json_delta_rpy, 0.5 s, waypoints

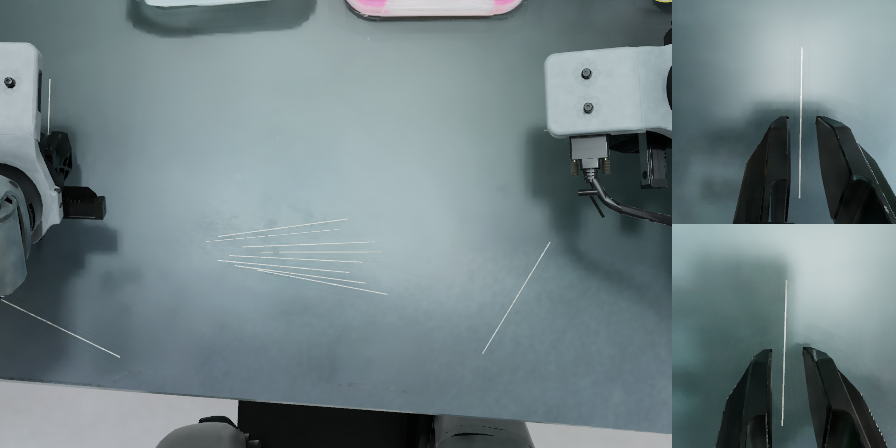R 289 -188 14, -1 25 -97, 100 4 -1, 16. L 262 197 13, 48 0 -88, 1 -100 0, 15. Camera 150 6 717, 9 -1 -100, 3 -100 1

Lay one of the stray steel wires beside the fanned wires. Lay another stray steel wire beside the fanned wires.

{"right": {"position": {"x": 0.0, "y": -1.7, "z": -5.9}, "rotation": {"roll": -0.3, "pitch": 0.2, "yaw": -0.2}, "grip": 0.00}, "left": {"position": {"x": 0.8, "y": -1.4, "z": -5.1}, "rotation": {"roll": 0.3, "pitch": -0.2, "yaw": 0.1}, "grip": 0.00}}
